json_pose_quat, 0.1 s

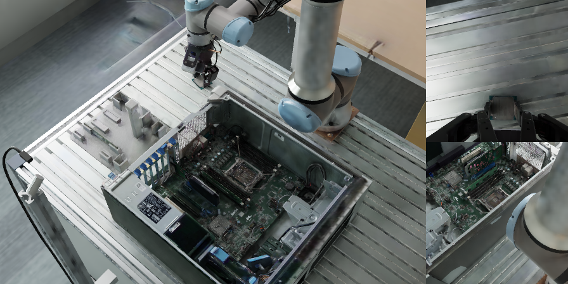R 146 -362 13, 0 0 -100, 20 98 0, 43. Camera 923 356 1153, -44 -38 -81, -65 76 0
{"arm": {"position": [0.146, -0.362, 0.013], "rotation": [0.000, 0.103, 0.995, 0.000], "gripper": 0.043}}

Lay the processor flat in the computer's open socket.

{"arm": {"rotation": [0.000, 0.102, 0.995, 0.000], "gripper": 0.039}}
